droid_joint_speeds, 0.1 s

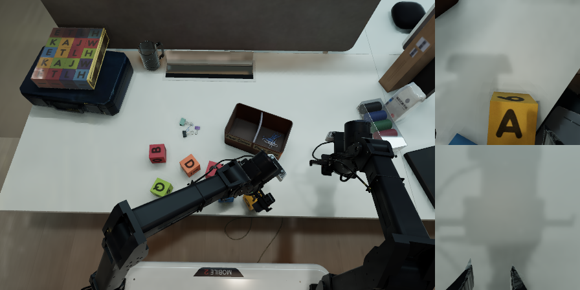R joints -6 96 76 -57 0 -1, 349 -340 103, 18 -2 -98, -9 -100 0, 27. L joints -56 120 102 -48 -2 3, 293 -106 101, 22 -32 -92, -84 -54 -1, 76. Camera 55 -1 895, 42 2 -91, 3 -100 0

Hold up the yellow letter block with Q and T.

[0.00, 0.00, 0.00, 0.00, 0.00, 0.00, 0.68, -0.02, -0.02, -0.12, 0.05, 0.00, -0.02, 0.13]
